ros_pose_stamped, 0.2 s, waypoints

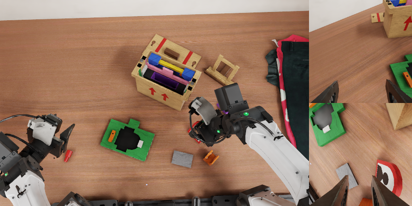R 227 -103 104, 11 50 -86, 66 -68 -31, 30. L 256 296 152, 80 -39 -45, -48 -87 -10, 60. Camera 24 31 896, 36 -1 -93, -4 -100 0
right_pose: {position: {x: 0.2267, y: -0.1030, z: 0.1038}, orientation: {x: -0.906, y: -0.328, z: -0.143, w: 0.226}}
right_gripper: {position: 0.0296}
left_pose: {position: {x: 0.2558, y: 0.2963, z: 0.1521}, orientation: {x: 0.818, y: -0.236, z: 0.517, w: 0.088}}
left_gripper: {position: 0.0600}

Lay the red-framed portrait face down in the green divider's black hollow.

right_pose: {position: {x: 0.2325, y: -0.1360, z: 0.1168}, orientation: {x: -0.903, y: -0.309, z: -0.146, w: 0.259}}
right_gripper: {position: 0.0298}
left_pose: {position: {x: 0.2558, y: 0.2965, z: 0.1519}, orientation: {x: 0.818, y: -0.236, z: 0.517, w: 0.088}}
left_gripper: {position: 0.0606}
